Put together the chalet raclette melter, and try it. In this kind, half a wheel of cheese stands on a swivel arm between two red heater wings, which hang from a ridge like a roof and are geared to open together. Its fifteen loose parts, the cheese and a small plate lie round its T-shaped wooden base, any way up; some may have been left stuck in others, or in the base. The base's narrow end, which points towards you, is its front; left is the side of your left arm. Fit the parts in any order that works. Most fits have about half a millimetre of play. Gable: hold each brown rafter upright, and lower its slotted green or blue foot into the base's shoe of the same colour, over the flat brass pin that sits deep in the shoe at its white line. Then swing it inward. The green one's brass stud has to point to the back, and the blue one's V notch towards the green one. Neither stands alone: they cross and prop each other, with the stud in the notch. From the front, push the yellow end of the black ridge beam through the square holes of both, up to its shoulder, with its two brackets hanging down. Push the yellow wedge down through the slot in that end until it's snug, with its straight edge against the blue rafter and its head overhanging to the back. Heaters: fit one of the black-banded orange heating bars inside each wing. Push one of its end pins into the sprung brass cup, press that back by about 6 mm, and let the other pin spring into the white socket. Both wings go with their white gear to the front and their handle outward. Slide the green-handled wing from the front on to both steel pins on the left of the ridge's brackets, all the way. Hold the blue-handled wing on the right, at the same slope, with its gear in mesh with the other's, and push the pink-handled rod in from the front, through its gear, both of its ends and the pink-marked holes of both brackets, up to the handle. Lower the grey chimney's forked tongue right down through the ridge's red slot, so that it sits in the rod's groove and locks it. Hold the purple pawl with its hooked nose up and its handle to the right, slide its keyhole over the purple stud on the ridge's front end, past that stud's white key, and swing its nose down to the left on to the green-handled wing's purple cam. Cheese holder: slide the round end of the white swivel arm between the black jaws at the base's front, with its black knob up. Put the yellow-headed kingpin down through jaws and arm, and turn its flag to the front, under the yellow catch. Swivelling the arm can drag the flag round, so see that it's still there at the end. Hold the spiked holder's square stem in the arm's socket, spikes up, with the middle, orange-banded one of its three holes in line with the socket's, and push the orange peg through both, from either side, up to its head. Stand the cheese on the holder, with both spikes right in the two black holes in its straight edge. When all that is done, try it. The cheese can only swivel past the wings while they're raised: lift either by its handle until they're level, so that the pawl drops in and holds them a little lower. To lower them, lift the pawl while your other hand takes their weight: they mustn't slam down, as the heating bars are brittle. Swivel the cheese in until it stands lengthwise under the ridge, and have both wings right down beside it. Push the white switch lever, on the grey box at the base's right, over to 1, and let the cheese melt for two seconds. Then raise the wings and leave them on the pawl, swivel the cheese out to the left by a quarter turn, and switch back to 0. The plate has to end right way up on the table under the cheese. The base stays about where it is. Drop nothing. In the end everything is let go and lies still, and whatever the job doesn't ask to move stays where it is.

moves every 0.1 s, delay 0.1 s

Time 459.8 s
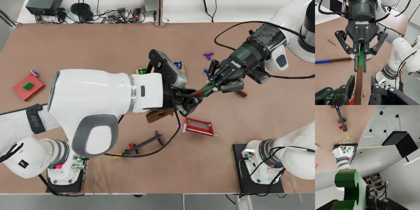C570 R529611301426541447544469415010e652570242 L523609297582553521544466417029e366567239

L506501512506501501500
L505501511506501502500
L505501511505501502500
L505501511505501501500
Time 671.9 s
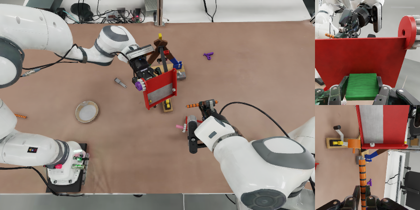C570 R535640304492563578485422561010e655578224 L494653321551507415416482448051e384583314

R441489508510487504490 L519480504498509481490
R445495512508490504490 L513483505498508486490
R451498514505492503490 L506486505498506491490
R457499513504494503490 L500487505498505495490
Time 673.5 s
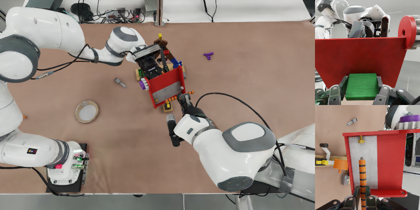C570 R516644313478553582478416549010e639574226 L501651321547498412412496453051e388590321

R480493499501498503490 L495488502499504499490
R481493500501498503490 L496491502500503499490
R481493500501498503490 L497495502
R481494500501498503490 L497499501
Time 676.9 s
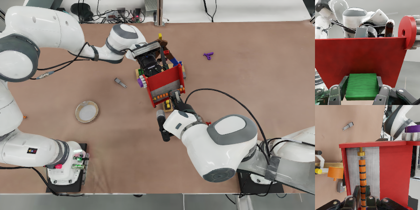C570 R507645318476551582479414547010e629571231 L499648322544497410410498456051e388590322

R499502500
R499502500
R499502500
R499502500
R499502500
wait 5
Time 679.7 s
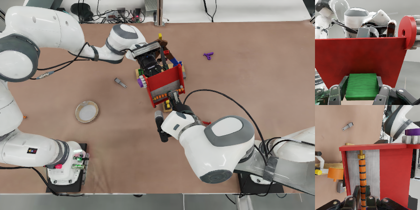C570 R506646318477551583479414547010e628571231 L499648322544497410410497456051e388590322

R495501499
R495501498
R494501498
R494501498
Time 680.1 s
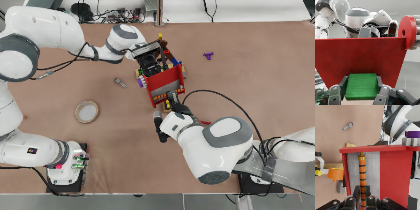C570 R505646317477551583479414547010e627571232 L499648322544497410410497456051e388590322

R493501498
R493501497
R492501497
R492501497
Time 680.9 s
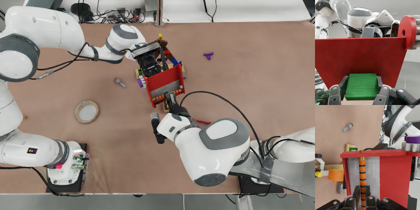C570 R503646316478551583479414547010e626570233 L499648322544497410410497456051e388590322

R496501499
R496501499
R496501499
R496501499
R496502501499497501490
R497502502498495502490
R497503503498494504490
R498503504497493504490 L502499501
R499503503497492505490 L504499501
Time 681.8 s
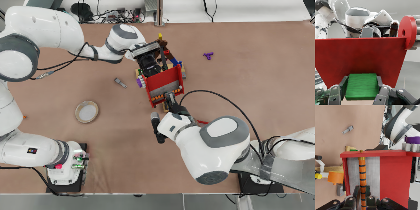C570 R502646317474551582479414547010e626570233 L498648322544497410410497456051e387590322

R500502502498492505490 L504498500
R501501501498492505490 L505498500
R502500500499492505490 L505498500
R503498498500494504490 L505498500
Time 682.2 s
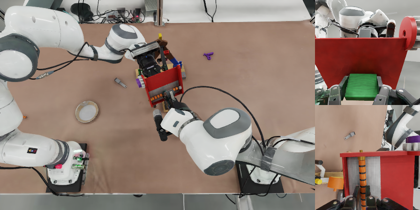C570 R501648319467553578478415548010e626570234 L498649322544498410410497456051e387590322

R505497497501496503490 L505497500
R505496496501497502490 L506497499
R505496496501498502490 L506497499
R505496496501498502490 L506497499
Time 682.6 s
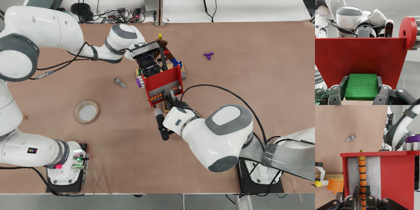C570 R501648319465553577478415548010e626570234 L498649322544498410410497456051e387590322

R505496496501498502490 L506497499
R505496496501498502490 L506497499
R505496496501498502490 L506497499
R505496496501498502490 L506497499
R505496496501498502490 L506497499
R505496496501498502490 L506497499
R505496496501498502490 L506497499
R505496496501499502490 L506497499
R506496495501501501490 L506497499
R506495494501502500490 L506497499
R506495494502504500490 L506497499
R506495494502503500490 L506497499
R506496495 L505498500
R505496495 L505498500
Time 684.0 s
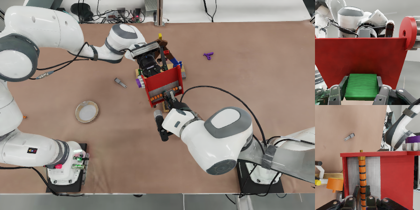C570 R501648319466552579478414547010e626570234 L498649322543498410410497457051e387590322

R505497496 L505498501
R505497496 L505498501
R505497496 L505498501
R505497496 L505498501
R505497496 L505498501
R505497496 L505498501
R505497496 L505498501
R505497496 L505498501
R505497496 L505498501
R506496495500503500490 L505498501
R506496494500505500490 L505498501
R506496493500506499490 L505498501
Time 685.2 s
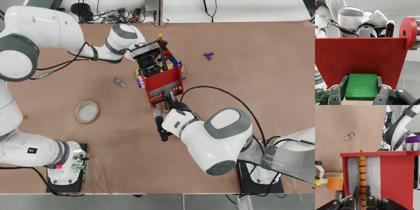C570 R501648318467552579479414547010e626570234 L498649322543498410410498457051e387590322

R506496493500507499490 L505499501
R505497495500505499490 L504499502
R504498496499503500490 L504500502
R503499497 L503501503
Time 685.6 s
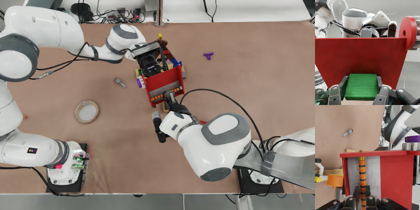C570 R502646317472550582480414546010e626570233 L499648321543497410410498457051e387590322

R503500497 L503501503
R503500497 L503501503
R503500497 L503502503
R503500497 L503502503
R503500497 L503502503
R502499497 L502501503
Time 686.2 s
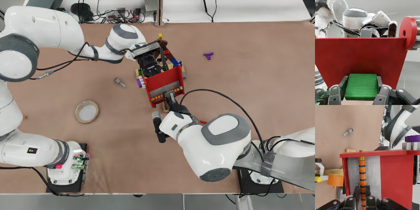C570 R502647317472551581481414547010e626570233 L499648321543497410410498457051e387590322

R502499498 L502501503
R501498498 L502501503
R501498498 L502501503
R501498498 L502501503
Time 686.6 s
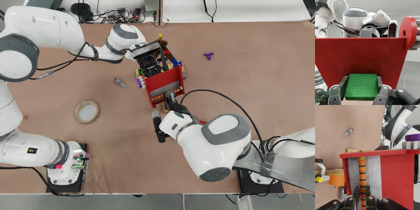C570 R502647317473552581482414549010e626570233 L499648321544497410410498456051e387590322

R501497499501498498490 L502501502
R500497499501496498490 L502501502
R500497499501496498490 L501501502
R500497498501497499490
R500498498501497499490
R500498498501497499490
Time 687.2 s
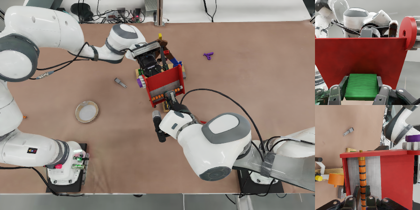C570 R502647318473552581480415548010e626570233 L499648322544497410410498456051e387590322

R500498498501497500490
R500498497
R499498497
R499498497
R499498497
R499498497
R499498497
R499497497
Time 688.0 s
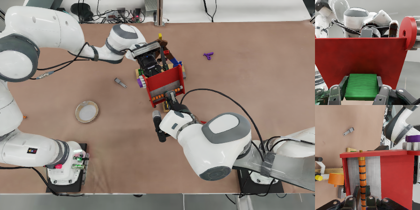C570 R503647318473552581480415548010e626570233 L499648322544497410410498456051e388590322

R499497498501496500490
R499497498501496500490
R499497498501495500490
R499497498501495500490
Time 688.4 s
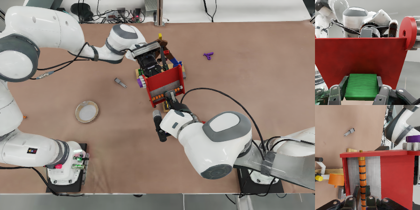C570 R502647318472553580479415548010e626570233 L499648322545497411410497456051e388590322

R499497498502495500490
R499497497502496500490
R499497497502497500490
R499497497502497500490
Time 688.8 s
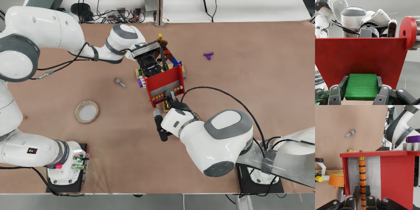C570 R502647318470553579478415549010e627570233 L499648322545497411410497456051e388590322

R499497497502497500490
R499497497502498500490
R499497497502498500490
R499497497502498500490
R499497497502498500490
R499497497502498500490
R499497497502498500490
R499497497502498500490
R500497497502498500490 L499499500
R501497498502498500490 L498499499
R502497498502498500490 L497499499
R503497499502498500490 L497499498
R504497499503498500490 L496499498
R505496500503498500490 L495499498
R505496500503498500490 L494499498
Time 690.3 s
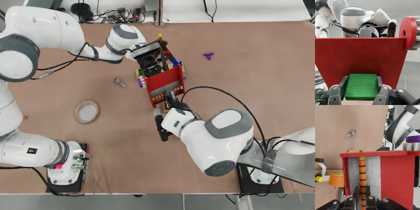C570 R502647318469553579478416549010e627570233 L499648322544497410410497456051e388590322

R505497500503498500490 L494499498
R505497499503498500490 L494499498
R505497499503499500490 L494500498
R505497499503499500490 L494500498
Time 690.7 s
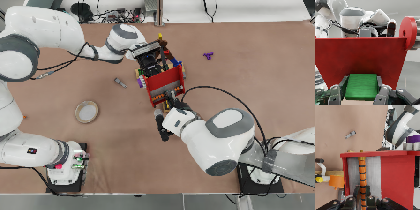C570 R502647318469553579478416549010e627570233 L499648322545497411410498456051e388590321

R504497500503499500490 L494500498
R505497500503499500490 L494500498
R505497500503499500490 L494500498
R505497500503499500490 L494500498
R505497501503499499490 L495500499
R506497501503500499490 L496500500
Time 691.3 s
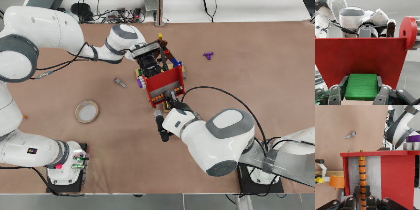C570 R502647318468553578478415549010e627570233 L499648321544498410410497456051e388590321

R505497502 L497500500
R505497502 L497500500
R505498502 L497500500
R505498502 L497500500
R506498503 L496500500
R508498503 L495500499
R509497504 L494499499
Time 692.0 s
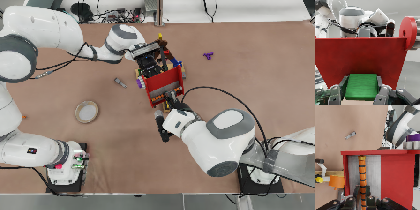C570 R502647318468553578478415548010e628570233 L498648321545498411411497455051e387589321

R509497504 L493499498
R509497503 L494499498
R509498504 L494500498
R509498504503500499490 L495500499
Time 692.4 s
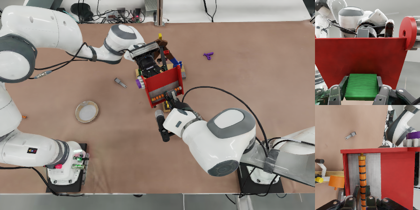C570 R502647318468553578478415549010e628570233 L498648321545497411411497455051e387589320

R509498504503500499490 L495500499
R508498504503500499490 L495500500
R508498503503500499490 L495500499
R507498503503500499490 L496500499
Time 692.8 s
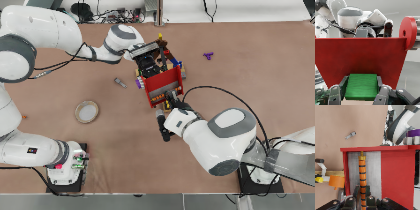C570 R503647318467553578478415548010e628570232 L498648321545497411411497455051e387589320

R507498503503500499490 L496500499
R507498503503500499490 L496500500
R507498503503500499490 L496500500
R507498503503500499490 L496500500
R507498503 L495501499
R506499502 L495501499
R506499502 L494502499
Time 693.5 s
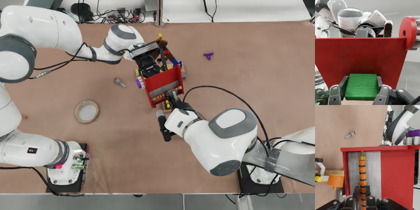C570 R503646318467552579477415547010e629571232 L498648321546497411411498454051e387589320

R505500502 L494502499
R505500502 L493502499
R505500502 L493502499
R502500501 L493502499
R499501500500500500490 L493502499
R499501500500500500522 L493502499
R499501500500500500522 L493502499
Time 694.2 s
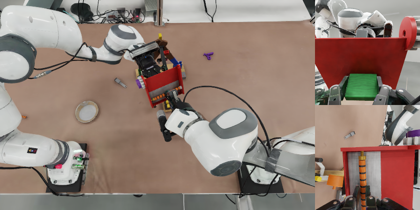C570 R503646318467552579477415547010e629571231 L498647321546497411411498454051e387589320

R500501501500500500522 L494502499
R500501501500501500513 L495502498
L498500496
L499499495501503499490
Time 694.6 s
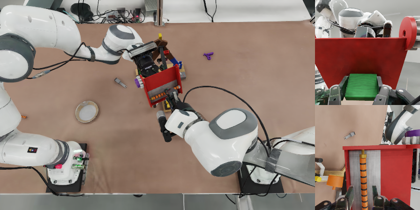C570 R503646318466552579477414546032e629571231 L497648322547497412412497453051e386589320

L500498494501503499490
L500498494501503499490
L500498494501503499490
L500498494501503499490
L500498494501503499490
L501498495
R502497496 L502499497
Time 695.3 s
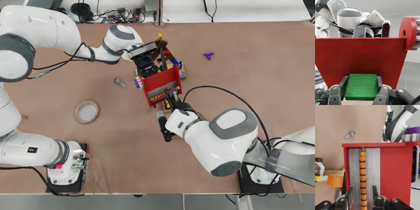C570 R503646318467552579477414546032e629571231 L496648321545497411411497455051e386588320

R504494490 L502499499
R507488481
R511482473 L501500501
R515477469 L501500502
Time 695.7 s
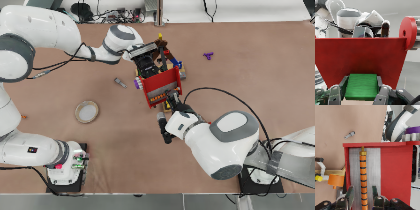C570 R504645315467552579477414546032e631571231 L496648320545497411410498456051e386588320

R518476468 L501500502
R516483478 L502500502
R512491488 L502500502
R509498497 L502500502
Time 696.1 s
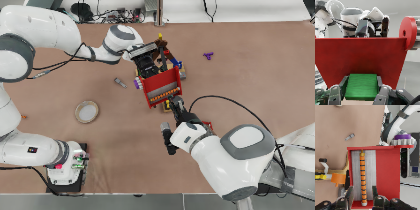C570 R506639307467550580479414546032e639573228 L496648320544497410410498456051e386588320

R506503501498499498500 L502500502
R504504501497499498500 L502500502
R503503500497499498500 L502500502
R502503499497499498500
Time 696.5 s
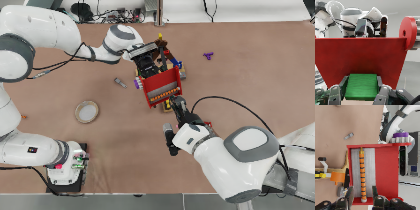C570 R508638307467550580479413545032e640573227 L496648321545497410410498456051e386588320

R502503498497499498500
R502503498497499498500
R502503498497499498500
R502502498498499498500
R502502498498498498500 L500502501
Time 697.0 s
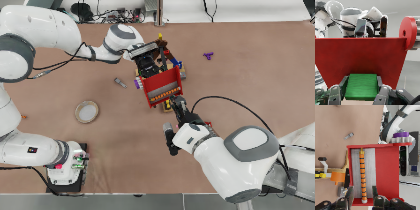C570 R508638307467550580479413545032e640573227 L497648320544498410410498456051e386588320

R501502499
R501502499
R501502498
R501502498
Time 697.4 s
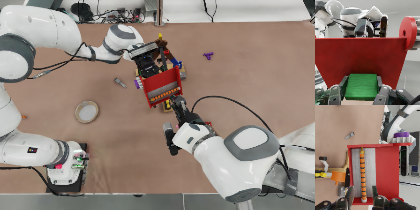C570 R508638307467550580478414546032e640573227 L497648321544498410410498456051e386588320

R501502498
R501502498
R501502498
R500501498
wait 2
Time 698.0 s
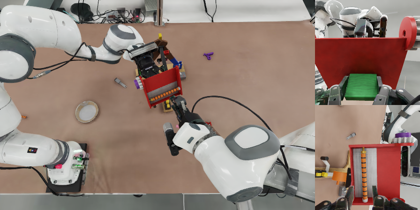C570 R508639307467552579477414546032e641573227 L497648321544498410410498456051e386589320

hold
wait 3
R513500506497500499500 L487498499501496503490
R525500512495500498500 L474498498503493506490
R536500518493500497500 L461498497505489510490
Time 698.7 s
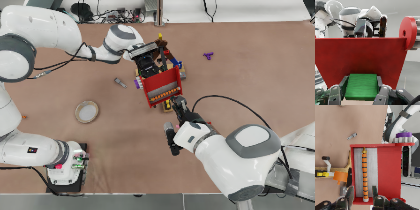C570 R509639307467553578476416548032e642573228 L496648321545497411410498455051e386588320

R542500520492500497500 L452496494506485512490
R544500520492500497500 L450495492508483513490
R545501519492500496500 L455497491508482514490
R545502518492500496500 L462501491509481514490
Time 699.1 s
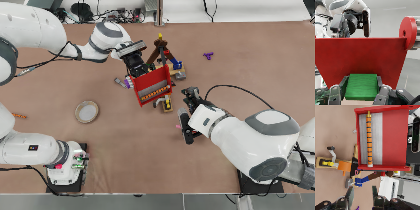C570 R521639314469562572474421556032e652574231 L485648322551505414415492449051e381580311

R546503519491500496500 L467505492508480513490
R534503512494500496500 L479507493506483510490
R534503513494501496500 L481509495506483510490
R537503514494501495500 L482511499506483511490
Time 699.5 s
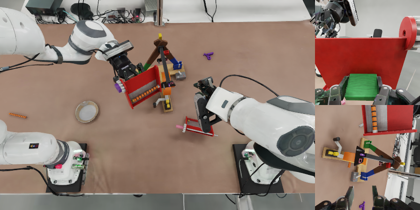C570 R533639320470569566471427562032e662576233 L475648321559516421422488439051e377570296

R542503518493501494500 L480512501507481512490
R533502513495501495500 L483509502506484509490
R534502513494501495500 L483510502506483509490
R537502513493501495500 L483511503507482510490
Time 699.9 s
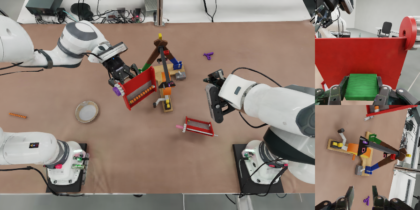C570 R543639325472574561469433567032e669579235 L471650321565525428429484431051e377567285

R543502517492501494500 L483514504507481511490
R533501513494501495500 L485511503506484509490
R534501513494500495500 L486512503506483509490
R537502514493500495500 L486514505507482510490
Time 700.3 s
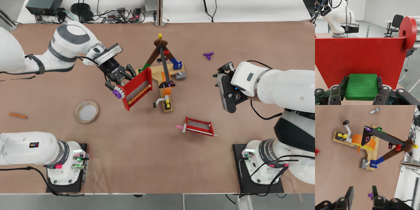C570 R553639330474579555466439572032e675582236 L468653322569534436438482423051e377565276

R543502517492501494500 L485517507508480511490
R533501513494501495500 L487513506506483509490
R534499513494501495500e513508506 L487514506507483509490
R537498515493501494500e511506506 L489517508507482510490
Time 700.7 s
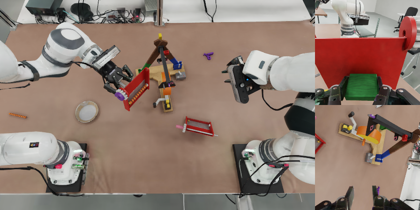C570 R563640334476584549464446576032e679585237 L466656323572542446448482417051e377564267

R543498519492501494500 L489520509508481511490
R533495516494502495500 L491517506506484509490
R534494517494502495500 L492518506507484509490
R538495519494502493500 L493520508507483510490
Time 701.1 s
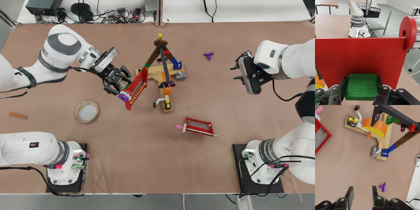C570 R573641338478588542462453580032e683588238 L465659325574551456459482411051e378564260

R544495522492502492500 L494523510508482511490
R536494519494502494500 L494518507507485509490
R538494521494503494500 L495519508507484509490
R541495522494503493500 L495521510508483510490
